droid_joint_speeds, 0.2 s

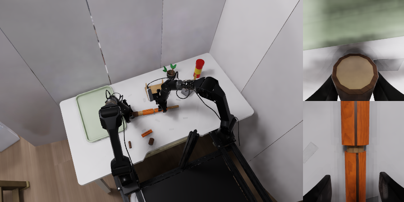R joints 36 119 -78 11 43 -53, 325 -33 61, 5 23 -97, 99 -15 1, 48. L joints -11 125 -73 -37 48 -64, 356 140 19, -8 -45 -89, 98 -17 0, 34. Camera -333 279 1292, 49 -20 -85, -38 -92 -1

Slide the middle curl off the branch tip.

[0.00, 0.00, -0.01, 0.00, 0.01, 0.00, 0.51, 0.00, 0.00, 0.00, 0.00, 0.00, 0.00, 0.77]
